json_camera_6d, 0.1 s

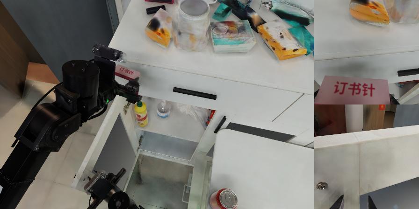R -223 253 709, -76 -42 50, 63 -68 38, 24. L -89 -77 539, 36 -48 80, 92 35 -20, 70. Camera 788, 0 -51 -86
{"right": {"position": [-0.223, 0.253, 0.709], "rotation": [-0.176, -0.605, -0.776, 0.629, -0.676, 0.384], "gripper": 0.024}, "left": {"position": [-0.089, -0.077, 0.539], "rotation": [0.182, -0.809, -0.558, 0.916, 0.345, -0.202], "gripper": 0.070}}

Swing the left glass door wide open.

{"right": {"position": [-0.254, 0.251, 0.707], "rotation": [-0.173, -0.590, -0.789, 0.580, -0.708, 0.402], "gripper": 0.024}, "left": {"position": [-0.089, -0.077, 0.539], "rotation": [0.182, -0.809, -0.559, 0.916, 0.346, -0.203], "gripper": 0.056}}
